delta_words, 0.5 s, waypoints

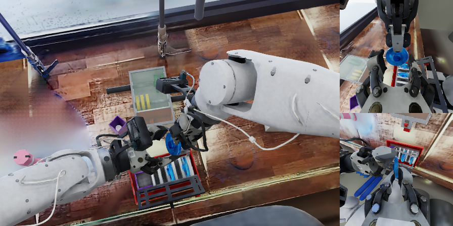R 19 680 210, -39 91 -16, 85 42 33, 9. L 2 701 205, 90 24 36, 37 0 -93, 59. Camera 898, 0 92 38, 100 0 0

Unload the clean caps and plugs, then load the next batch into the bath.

R left 1 up 1 tipaway 0 close 9 L right 1 tipaway 0 open 19
